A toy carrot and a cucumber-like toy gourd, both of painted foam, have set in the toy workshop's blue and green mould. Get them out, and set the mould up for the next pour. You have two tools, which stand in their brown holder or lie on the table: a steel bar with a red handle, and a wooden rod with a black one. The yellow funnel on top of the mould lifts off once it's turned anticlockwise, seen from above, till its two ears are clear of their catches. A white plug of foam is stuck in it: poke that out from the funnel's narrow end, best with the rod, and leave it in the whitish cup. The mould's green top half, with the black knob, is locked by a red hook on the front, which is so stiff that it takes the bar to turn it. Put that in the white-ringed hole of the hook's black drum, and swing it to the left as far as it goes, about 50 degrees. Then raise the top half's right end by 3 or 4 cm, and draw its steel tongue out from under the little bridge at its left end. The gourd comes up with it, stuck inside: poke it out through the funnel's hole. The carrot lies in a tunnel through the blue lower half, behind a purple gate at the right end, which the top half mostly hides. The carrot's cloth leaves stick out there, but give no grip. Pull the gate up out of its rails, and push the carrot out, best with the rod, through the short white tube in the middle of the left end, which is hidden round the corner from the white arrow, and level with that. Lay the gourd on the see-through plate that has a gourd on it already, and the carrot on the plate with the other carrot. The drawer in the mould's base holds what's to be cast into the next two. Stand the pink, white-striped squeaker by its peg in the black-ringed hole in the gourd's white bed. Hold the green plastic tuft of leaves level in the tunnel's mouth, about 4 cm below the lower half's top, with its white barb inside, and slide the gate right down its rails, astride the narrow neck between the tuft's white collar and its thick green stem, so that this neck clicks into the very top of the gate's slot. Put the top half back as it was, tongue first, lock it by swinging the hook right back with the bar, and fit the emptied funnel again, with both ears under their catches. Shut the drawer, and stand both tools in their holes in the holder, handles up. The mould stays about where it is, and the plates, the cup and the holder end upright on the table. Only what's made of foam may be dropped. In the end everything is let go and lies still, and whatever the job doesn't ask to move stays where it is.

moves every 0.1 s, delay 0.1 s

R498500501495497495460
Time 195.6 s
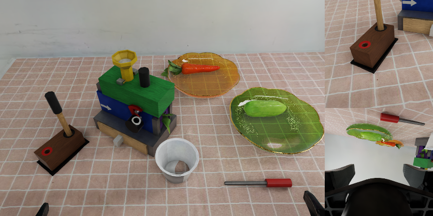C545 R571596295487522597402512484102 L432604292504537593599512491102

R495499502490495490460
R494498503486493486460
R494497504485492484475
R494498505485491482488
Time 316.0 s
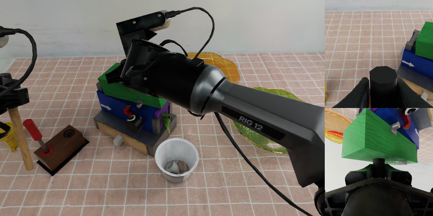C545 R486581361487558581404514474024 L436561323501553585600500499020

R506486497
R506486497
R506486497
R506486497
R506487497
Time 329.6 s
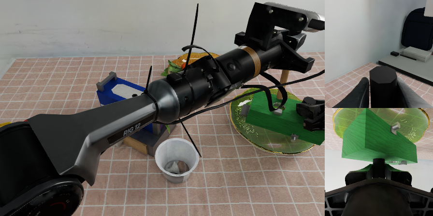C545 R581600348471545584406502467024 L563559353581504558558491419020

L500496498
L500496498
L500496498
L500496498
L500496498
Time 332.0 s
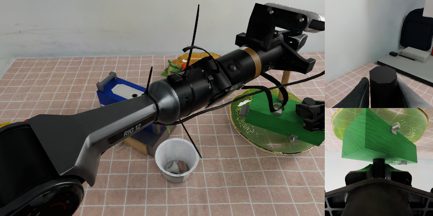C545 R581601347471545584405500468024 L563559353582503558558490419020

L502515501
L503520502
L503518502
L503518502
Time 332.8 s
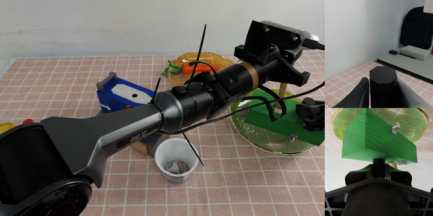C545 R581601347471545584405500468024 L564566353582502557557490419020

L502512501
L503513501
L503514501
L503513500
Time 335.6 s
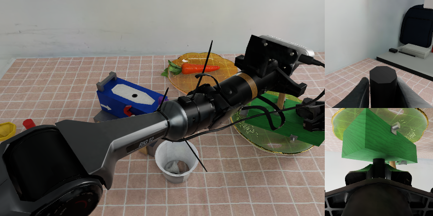C545 R581601347471546584405500468024 L565572353582501557557490418020

L502518500
L502519500
L503519500
L502517500498500502490
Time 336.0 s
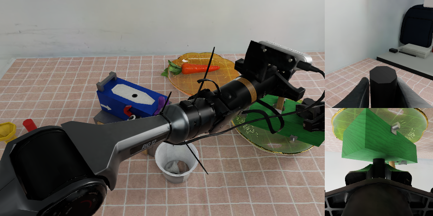C545 R581601347471546584405499468024 L566574353582500557557491418020

L501514500
L500507501
hold
hold
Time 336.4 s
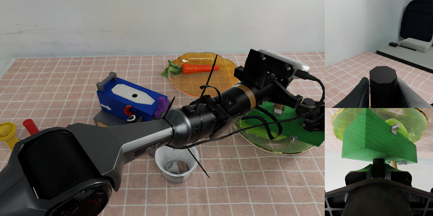C545 R581601347471546584405499468024 L566579353582503557557490418020

L500498500
L499498500
L499498500
L499498500
L500498500
L500498500
L499498500
L499498500
L500498500
L500497500
L497482500
L494468500
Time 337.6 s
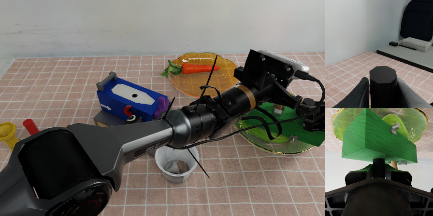C545 R581601347471546584405499468024 L566579353582503557557490419020

L491455499
L489445499
L489443500
L487446502500500500490
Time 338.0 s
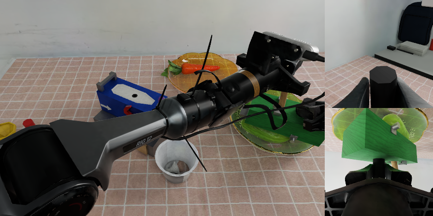C545 R581601347471546584405500468024 L565568351583503556556490418020

L489463503
L491479504
L493490505
L494495506
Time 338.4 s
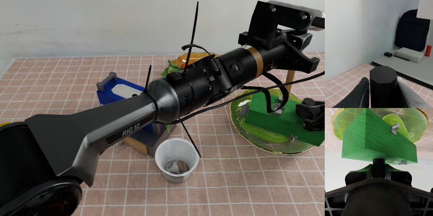C545 R581601347471546584405500468024 L564558351583503555555489417020

L494494506
L494493506
L494493506
L494493506
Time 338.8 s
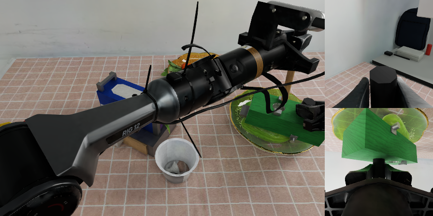C545 R581601347471546584405500468024 L564558351583504555555489417020

L494493506
L494493506
L495494505
L497495502
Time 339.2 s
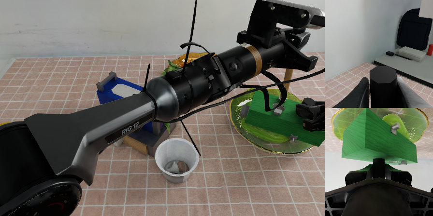C545 R581601347471546584405500468024 L563558352583504556556490418020

L498496501
L498496501
L498495500
L498496500
L498496500
L498496501
L498496500
L498496500
L498496500
L498496501
L488494512499495499490
L479491524497491499490
L471490534496488499490
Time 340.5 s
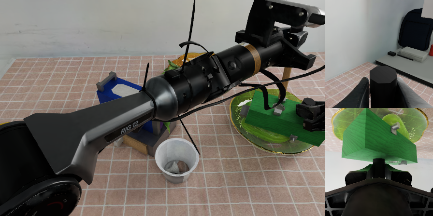C545 R581601347471546584405500468024 L562558354582504558558489419020

L477490526497491499490
L476492525496491498490
L474493526495490498490
L470492529494488498490
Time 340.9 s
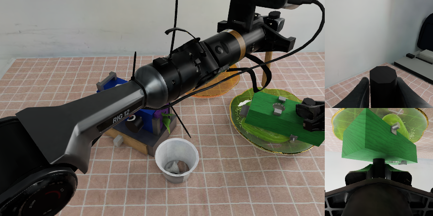C545 R581601347471546584405500468024 L554556363575506566566486427020

L476493523496491499490
L474494523495491499490
L472495523495490499490
L467494527494489498490
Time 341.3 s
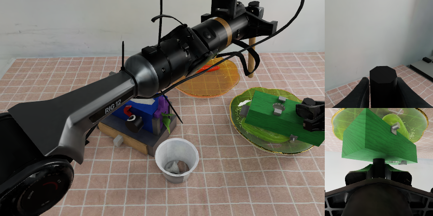C545 R581601347471545584405500468024 L546554371567509574574482435020

L474496521495492498490
R499494500 L472497520494491498490
R499487500 L470498520493491498490
R499482500 L465497523492489498490
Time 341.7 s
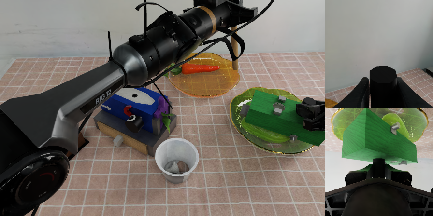C545 R580600348471545584405499468024 L536553378559513580580477445020

R500487500 L473497518494492499490
R497483500502500496490 L471498517494492499490
R495477501505501494490 L469500517493492499490
R493470503507502492490 L463502519491491498490
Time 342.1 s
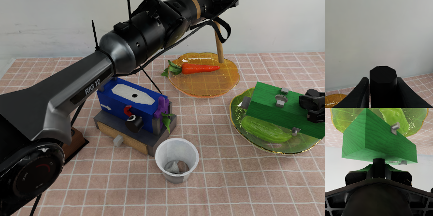C545 R580594348471543585405500468024 L526551384550518584585472455020

R495477503505502494490 L472501515493493499490
R491478502505501495490 L470502514493493498490
R485478500506501496490 L467502513491492498490
R482474499507501496490 L463503514489491497490
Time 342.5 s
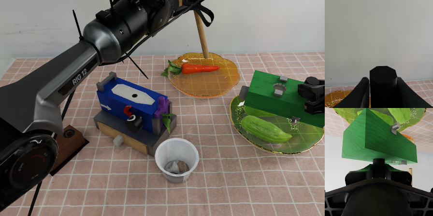C545 R576585348473538588406508468024 L515551390543524587588466466020

R487480500506500496490 L471502511492494498490
R484483498505500497490 L470504509492494498490
R480484496504499497490 L467506508490494498490
R474482494504498497490 L461505509488493497490
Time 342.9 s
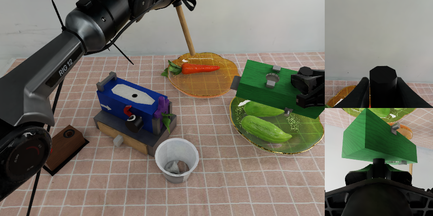C545 R569578348472533590406511467024 L504551393536531588589461477020

R481487495503498498490 L470503507491495497490
R480488493503498498490 L469506506491495496490
R477489491503498499490 L467510505489496496490
R472488489503497499490 L462511505487496495490
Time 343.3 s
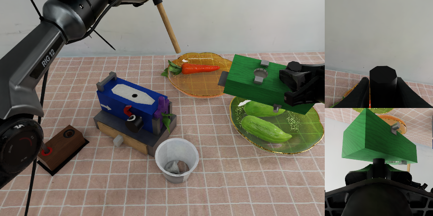C545 R561574346469529590408513464024 L492551395531539587589455489020

R480493491501497499490 L471507504491497496490
R480497489500497499490 L471511505491497495490
R477499486499496499490 L470516506490497494490
R471499483499495500490 L467518507489497493490
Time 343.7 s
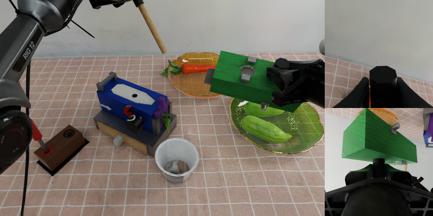C545 R552570343464526590409513460024 L481553397529546584586449499020

R478500487500496499490 L474515506492498495490
R479502486499496499490 L473516506492498494490
R477504483498495499490 L471516507492498493490
R473505480497494499490 L467519507491498491490
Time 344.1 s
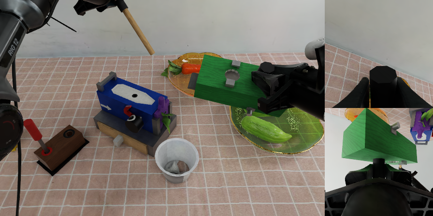C545 R544569338459526587412511455024 L470557399529552580582443507020

R479504485498495499490 L474515506493499493490
R480505484498495499490 L473514505494499493490
R478507481497494499490 L470514504494499491490
R474509477497492499490 L466515504493499489490
